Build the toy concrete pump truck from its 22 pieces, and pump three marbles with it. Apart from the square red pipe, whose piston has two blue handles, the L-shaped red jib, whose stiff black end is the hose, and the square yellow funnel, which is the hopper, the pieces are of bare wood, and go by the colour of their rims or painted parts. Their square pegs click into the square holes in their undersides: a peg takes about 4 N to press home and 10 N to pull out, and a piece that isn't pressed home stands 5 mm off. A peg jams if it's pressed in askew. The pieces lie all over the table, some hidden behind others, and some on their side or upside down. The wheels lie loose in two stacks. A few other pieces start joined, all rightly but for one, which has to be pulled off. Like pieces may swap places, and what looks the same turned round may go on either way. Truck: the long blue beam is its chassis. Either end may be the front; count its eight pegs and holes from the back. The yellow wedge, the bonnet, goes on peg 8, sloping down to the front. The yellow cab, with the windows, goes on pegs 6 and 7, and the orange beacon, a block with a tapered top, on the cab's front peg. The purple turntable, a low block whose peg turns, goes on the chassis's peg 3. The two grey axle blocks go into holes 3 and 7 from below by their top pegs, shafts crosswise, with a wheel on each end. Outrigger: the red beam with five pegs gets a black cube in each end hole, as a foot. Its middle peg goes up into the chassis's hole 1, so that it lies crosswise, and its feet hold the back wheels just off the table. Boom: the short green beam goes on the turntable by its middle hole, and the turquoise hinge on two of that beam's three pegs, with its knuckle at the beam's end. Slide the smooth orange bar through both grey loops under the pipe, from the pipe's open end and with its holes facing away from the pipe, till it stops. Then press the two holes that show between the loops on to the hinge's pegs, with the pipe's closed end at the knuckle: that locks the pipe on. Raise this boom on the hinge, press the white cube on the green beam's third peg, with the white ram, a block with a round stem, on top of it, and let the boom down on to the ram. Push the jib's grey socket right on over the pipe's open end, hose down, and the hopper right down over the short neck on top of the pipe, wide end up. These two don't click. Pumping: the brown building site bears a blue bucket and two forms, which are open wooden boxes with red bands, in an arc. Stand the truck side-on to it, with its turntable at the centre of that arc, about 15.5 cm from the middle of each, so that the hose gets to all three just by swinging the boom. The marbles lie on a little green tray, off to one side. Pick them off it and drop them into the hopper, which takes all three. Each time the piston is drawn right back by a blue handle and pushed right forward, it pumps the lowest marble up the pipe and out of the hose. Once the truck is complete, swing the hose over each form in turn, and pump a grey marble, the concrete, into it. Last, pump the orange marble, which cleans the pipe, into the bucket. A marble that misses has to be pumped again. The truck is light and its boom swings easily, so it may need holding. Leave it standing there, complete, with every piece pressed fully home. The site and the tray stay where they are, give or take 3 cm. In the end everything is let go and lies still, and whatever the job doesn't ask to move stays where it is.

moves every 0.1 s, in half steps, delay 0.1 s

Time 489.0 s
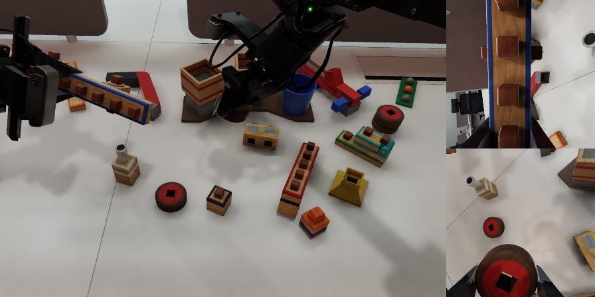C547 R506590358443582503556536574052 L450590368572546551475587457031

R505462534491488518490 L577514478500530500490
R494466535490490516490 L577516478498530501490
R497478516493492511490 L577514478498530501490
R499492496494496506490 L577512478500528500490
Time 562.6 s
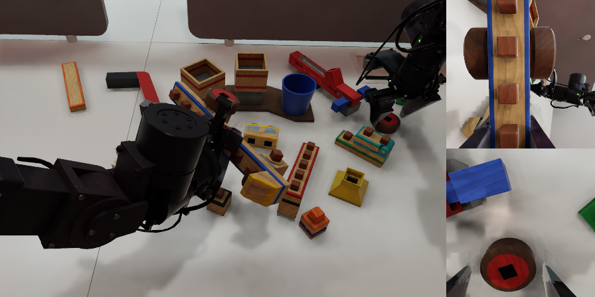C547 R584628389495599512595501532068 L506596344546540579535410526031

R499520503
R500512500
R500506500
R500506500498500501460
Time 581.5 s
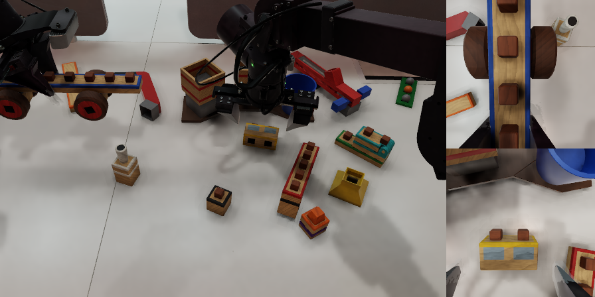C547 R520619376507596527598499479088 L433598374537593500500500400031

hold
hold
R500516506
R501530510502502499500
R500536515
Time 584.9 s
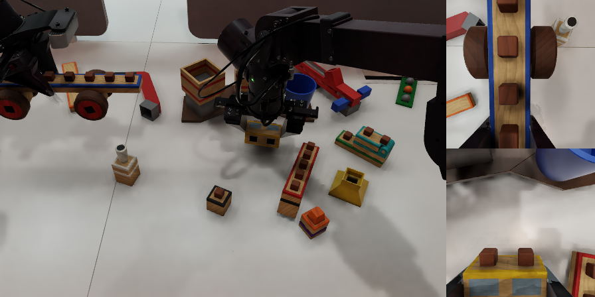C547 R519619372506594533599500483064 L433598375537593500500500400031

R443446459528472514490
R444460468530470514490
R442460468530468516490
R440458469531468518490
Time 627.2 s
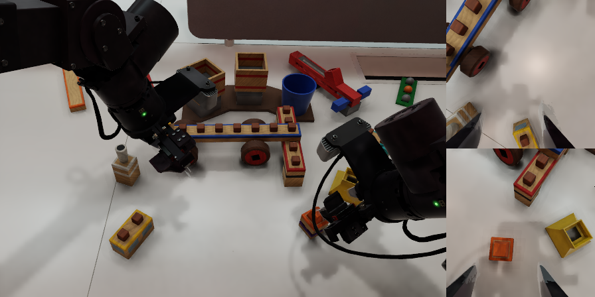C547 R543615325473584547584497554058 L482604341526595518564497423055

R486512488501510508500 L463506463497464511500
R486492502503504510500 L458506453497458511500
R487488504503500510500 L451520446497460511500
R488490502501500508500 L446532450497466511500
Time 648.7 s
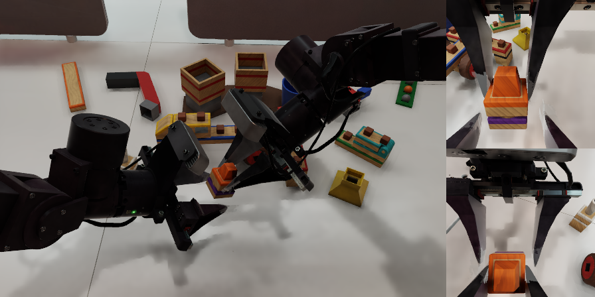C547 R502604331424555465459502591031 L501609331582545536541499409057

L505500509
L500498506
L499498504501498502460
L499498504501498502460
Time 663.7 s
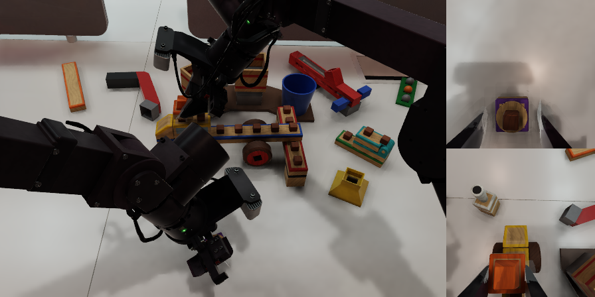C547 R485603367442581499499501600031 L500629321536592517542500409051

R497504505 L505510503
R498504501 L504504501
R496502501
L501502502502498499460
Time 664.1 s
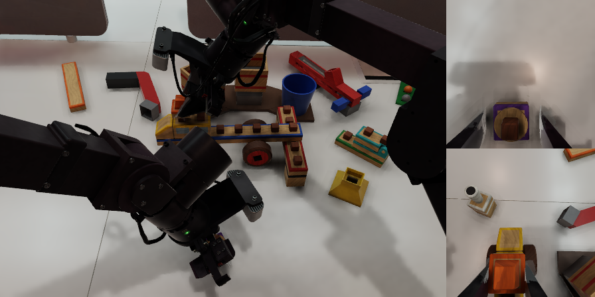C547 R484604368442581499499501600031 L500630321537591517542500409051

L501500502500498500460
R501500496 L501500502500500500462
R501500496 L500500500500500500470
L500500500500500500470
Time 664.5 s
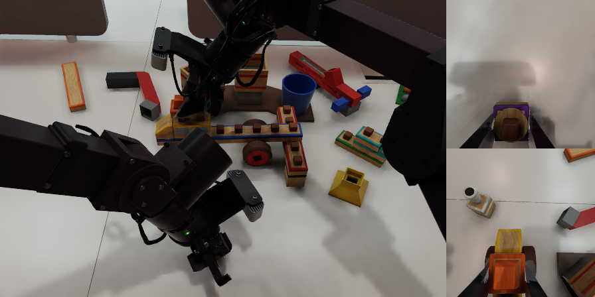C547 R484604368441581498498501600031 L500630321537591518543500410030

L500500500500500500470
hold
hold
hold
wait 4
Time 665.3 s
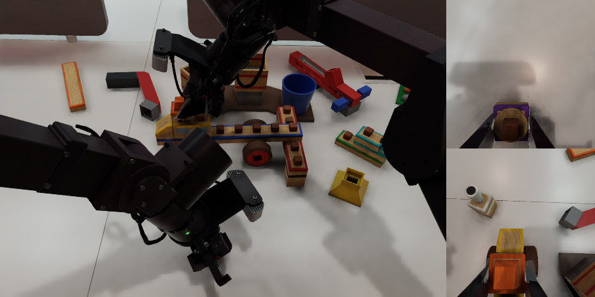C547 R484604368441581497498502600031 L500630321537591518543500410030

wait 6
R500502500
hold
R501504502
R501506502
R501506502
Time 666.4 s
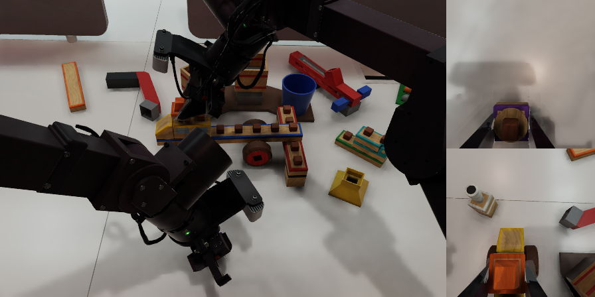C547 R485605368441581497498502600031 L500630321537591518543500410030

R500506500
R500506500
R501508502
R501508502
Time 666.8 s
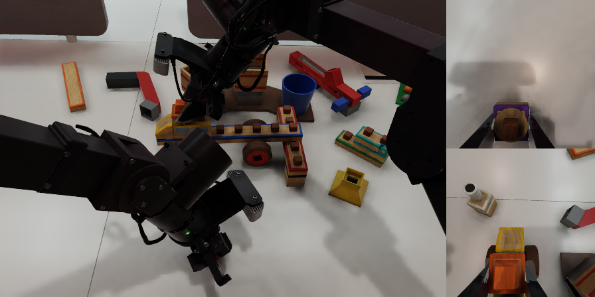C547 R485606368441581497498502600031 L500630321537591518543500410030

R500508500
R500510500
R501512502
R501514502501500496490
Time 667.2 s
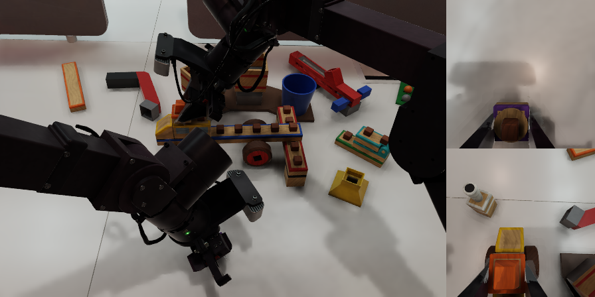C547 R485606368440580497498502600031 L500630321537591518543500410030

R503516501
R503520501
R503522501
R503522501500500494490
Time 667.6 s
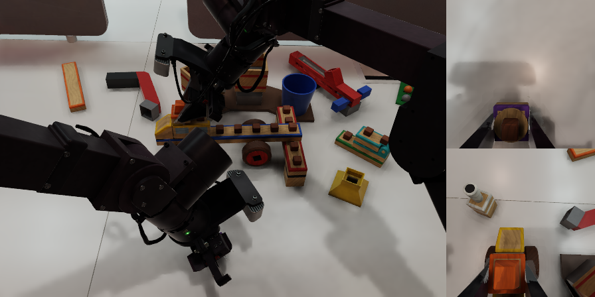C547 R484606368440580497497501600031 L500630321537591518543500410030

R505524503499502492490
R507524502499502492490
R507524502499502492490
R507524502499502492490
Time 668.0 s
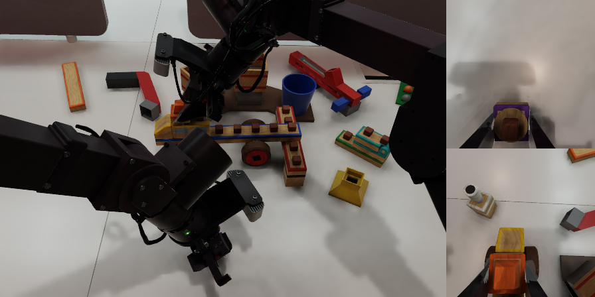C547 R484606368440580497497501600031 L500630321537591518543500410030

R507524502499502492490
R507524502499502492490
R504522501500502494490
R504520501
R504512501
R506510500
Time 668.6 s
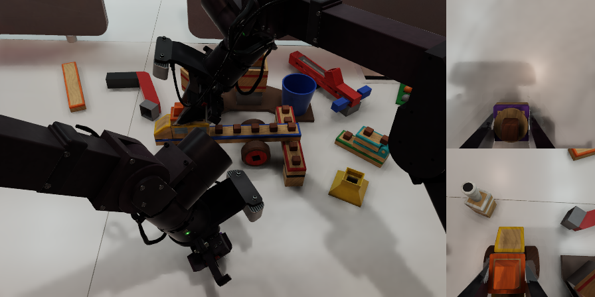C547 R484608368440580497497501600031 L500630321537591518543500410030

R504512501
R504510501
R506510500
R504508501
R503504501
R502502499
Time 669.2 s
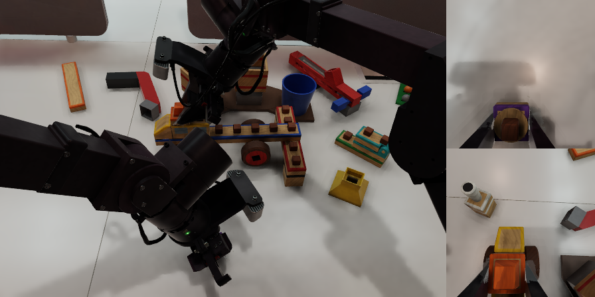C547 R484608368440580497497501600031 L500630321537591518543500410030

R502498499
R504498501499502496520
R504500499499502496520
R502498499499500498516
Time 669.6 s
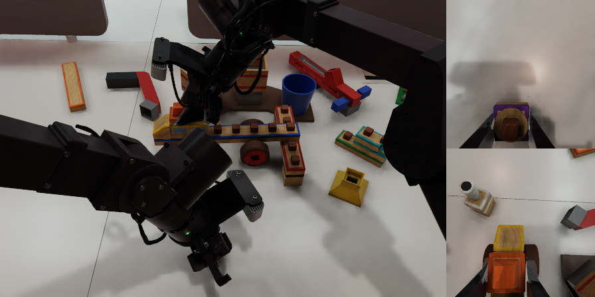C547 R485610368444583498498501600048 L500630321537591518543500410030

R495486497
R493482498500498506500
R493482498500498506500
R493484498500498506500
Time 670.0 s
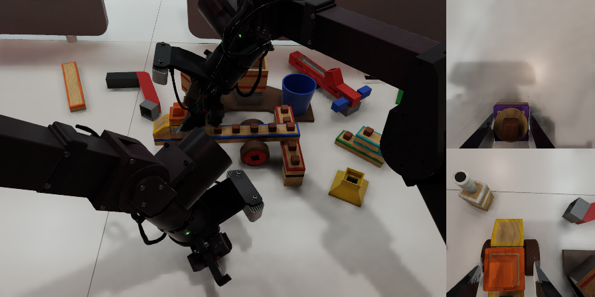C547 R485609368444583498498501600050 L500630321537591518543500410030

R503462497
R514438498
R542446499498508501500
R566470498496516495500
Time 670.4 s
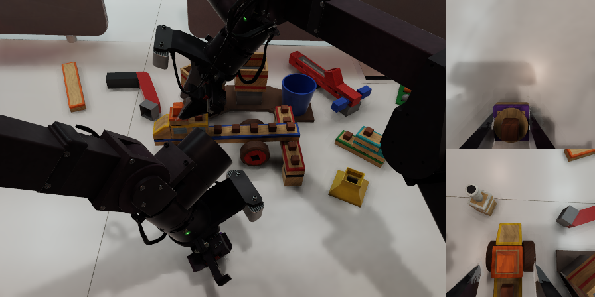C547 R488601368443582498498501600050 L500630321537591518543500410030

R572478502498520492500
R572484509500522494509 L501488502
R574494508500524494509 L501474502
R576502507499524492505 L501464502
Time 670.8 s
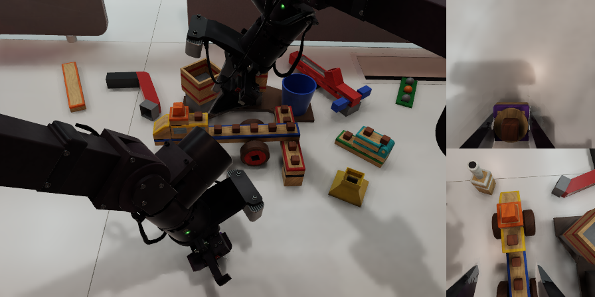C547 R502599367447585502511504599058 L500628321536592517543500410030

R549500508501516496500 L499476503
R549500508501516496500 L499470504
R563502505500520494500 L500456506
R578500507499524492500 L503442510502502499490
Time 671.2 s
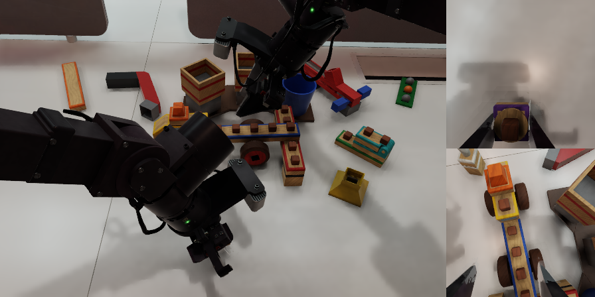C547 R513600367451587507522505597058 L501622322537591518543500410030

R551498509500518494500 L499464504
R550502505500516494500 L502472512498508501490
R563504501498520492500 L507466523498514501490
R580502506499524490500 L516458531499518498490
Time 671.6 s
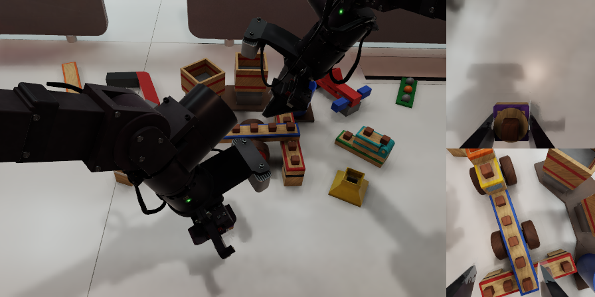C547 R524600367456589511533505594058 L502614325537591516539501408030

R553500508500518494500 L509476516500512500490
R549502503500516494500 L510484520498514501490
R563504501498520492500 L514480531497520499490
R582504506499524490500 L522474541499524496490
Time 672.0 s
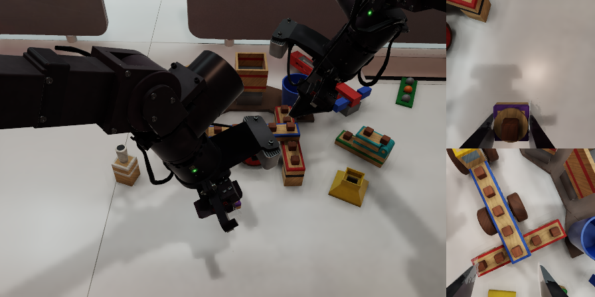C547 R536600368461591515544505590058 L505609331539591513530500405031

R556502503500516494500 L514484523499518498490
R551504503498516494500 L513488521499518498490
R561506501498518492500 L517484532497522499490
R581508504497524490500 L522480543499524496490
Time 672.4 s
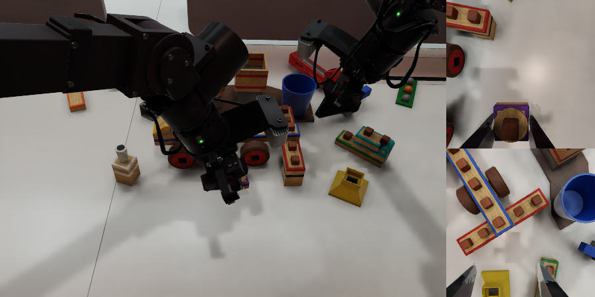C547 R547601369466592518554504584058 L508606338541591508519500402031

R554504500498516492500 L512488524499518498490
R548516499498512494500 L512492524497516499490
R556530497498512494500 L516492537497516499490
R572538502500514494500 L519494546499518496490
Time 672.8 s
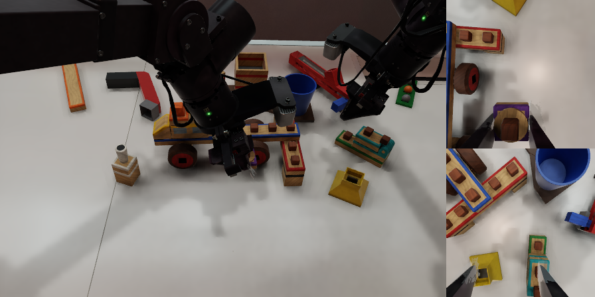C547 R558605368471594518563504578058 L512604345542590504508500400031

R545522504503508495500 L508496527499512498490
R533530506 L508504525497510499490
R533544504 L510508532497508499490
R539550502 L511512534497506499490
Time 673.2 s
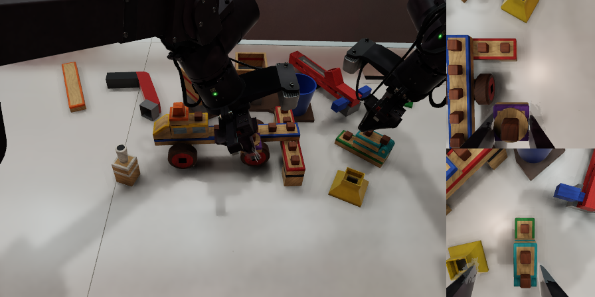C547 R567611368474595520566502575058 L514605352543590501502500400031

R528542504 L505508530
R512524505 L507506527
R503510503 L505508523
R499504503 L504508520
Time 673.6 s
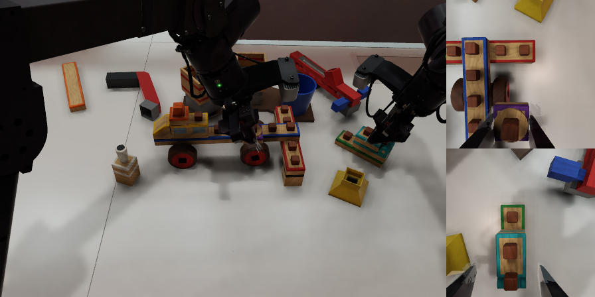C547 R570616368474594521566501575058 L514607359542591501502500400031

L505504515
L504504513
L504504511
L502504512
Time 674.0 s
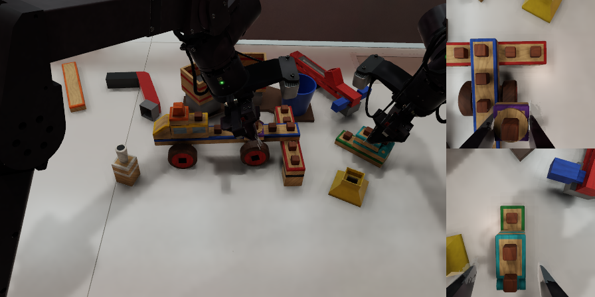C547 R570616369474594521566501576058 L515608362542591500501500400031

L502502512
L502502508
hold
hold
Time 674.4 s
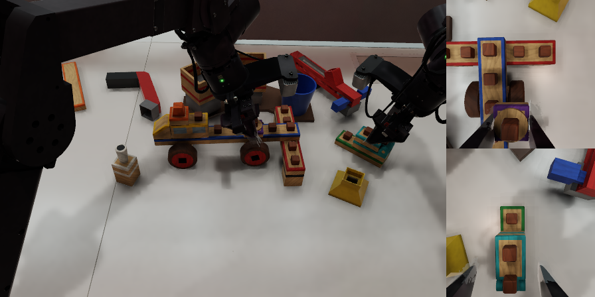C547 R570617369474594521565502576058 L515609364542591500502500400031

L502496499
L502496499
hold
hold
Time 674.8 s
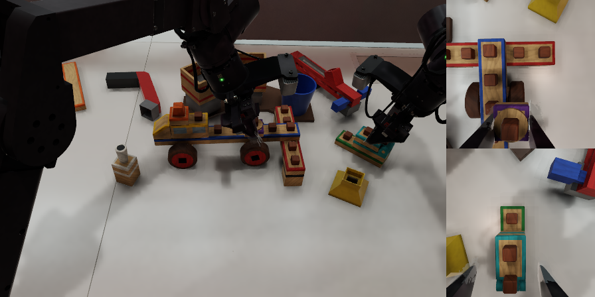C547 R570617369474594521565502576058 L515609364543590500501499400031

hold
hold
R495520506 L502502506
R490538509 L501502510
R488542510 L501502510
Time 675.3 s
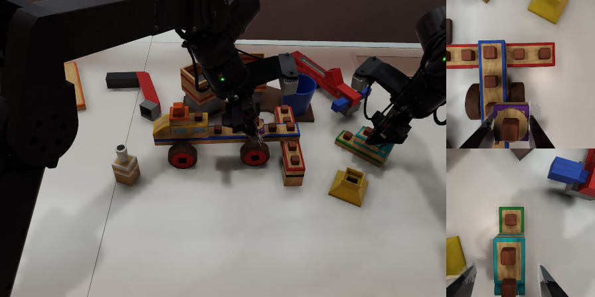C547 R570620369474594520565502576058 L516609364543590500501499400031

R489532512 L501502508
R493524511 L500502506499498498490
R496516508
R497512505 L501502508
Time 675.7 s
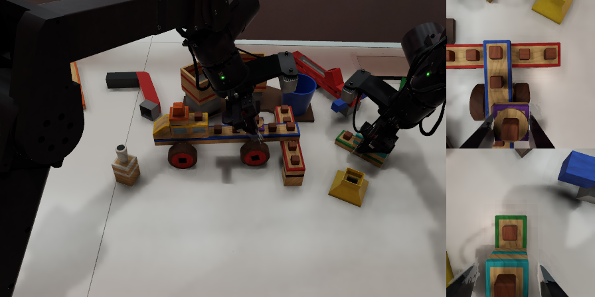C547 R568626371473594520565502576058 L516610366544590499501499400031

R497512505 L502504514
R497514505 L503504516
R497516505 L502504514500498500490
R499510503 L501502508
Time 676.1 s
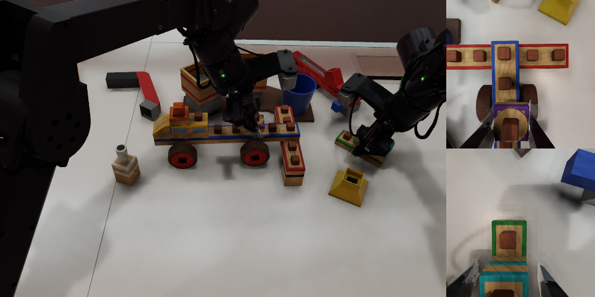C547 R567628371473594520565502576058 L516610369544590500502499400031

R501504502 L500504506
L502506508
R502500499499502498460 L502504506
R502500499499502498460
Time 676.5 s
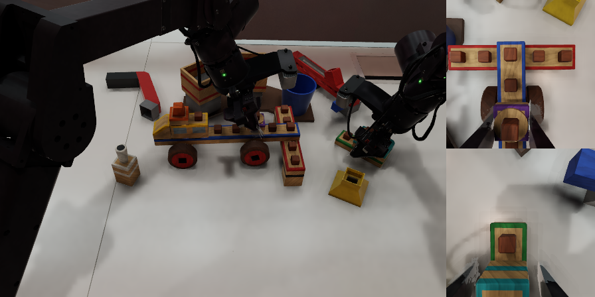C547 R567629371473594520565502576044 L517611370544590500502499400031

R502500499499502498460
R500500500499502498470
R500500500499502498470
R502500499499500498470
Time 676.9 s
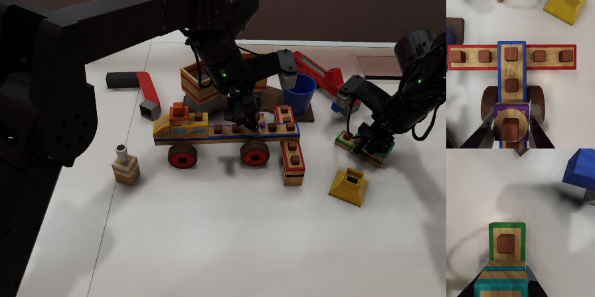C547 R567629371474594520565502576032 L517611370544590500502499400031

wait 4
L500500500
L498502501
hold
L500504500
L500506500
L501506502
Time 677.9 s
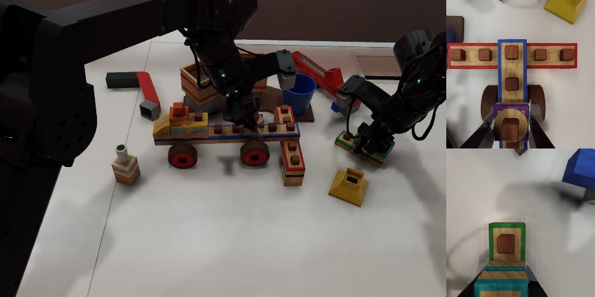C547 R567629371474594520565502576032 L516612370544590500503498400031

L501506502
L501508502
L501510502
L501508502
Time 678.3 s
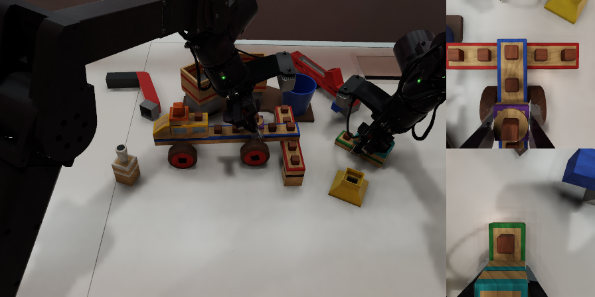C547 R567629371474594520565502576032 L516613370544590500503499400031

L499508503
L498510501
L498510501
L497512503
